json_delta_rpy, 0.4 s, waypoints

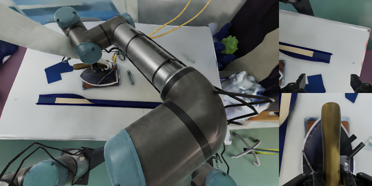R 514 236 121, -1 -1 -100, 98 18 -1, 34. L 329 579 316, -1 0 -100, -23 97 0, 88. Camera 158 -28 746, 32 3 -95, 6 -100 -2

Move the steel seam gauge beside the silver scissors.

{"right": {"position": {"x": 0.6, "y": -1.8, "z": -4.7}, "rotation": {"roll": 0.1, "pitch": -0.1, "yaw": -0.9}, "grip": 0.00}, "left": {"position": {"x": -0.5, "y": 0.3, "z": -0.1}, "rotation": {"roll": 0.0, "pitch": -0.1, "yaw": 0.3}}}
